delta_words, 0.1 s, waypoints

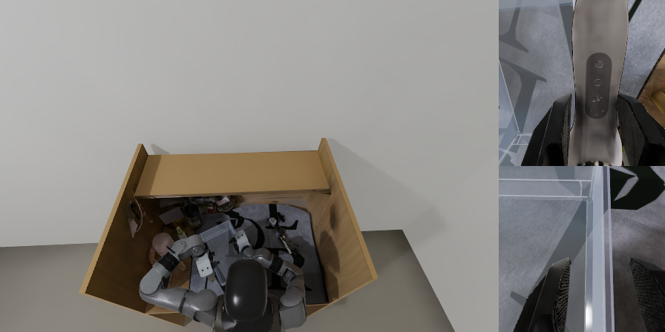R -54 1059 407, -36 65 67, 88 -1 48, 40. L -179 970 278, 12 99 -8, -91 8 -40, 30. Camera 1129, 0 77 64, 100 0 0

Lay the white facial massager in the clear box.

R right 4 up 17 near 6 tipaway 0 close 1 L right 0 tipaway 0 close 30
